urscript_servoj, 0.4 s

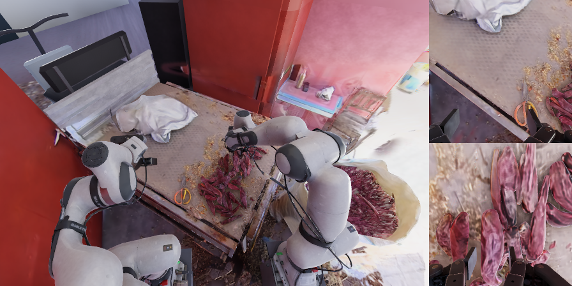R joints 15 26 3 -112 -1 138 22, 586 -120 106, 0 0 -100, -6 -100 0, 46. L joints 8 -63 3 -163 -2 128 10, 354 360 401, 49 0 -87, 0 -100 0, 89. Camera -114 67 1093, 63 -4 -78, -7 -100 -1
servoj([0.2596, 0.4575, 0.0545, -1.9603, -0.0258, 2.4143, 0.3822]) # right
rq_move(123) # right
servoj([0.1333, -1.1031, 0.0468, -2.8415, -0.0427, 2.2393, 0.1696]) # left
rq_move(0) # left

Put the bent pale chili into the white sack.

servoj([0.2641, 0.4691, 0.0551, -1.9453, -0.0302, 2.4099, 0.3915]) # right
rq_move(124) # right
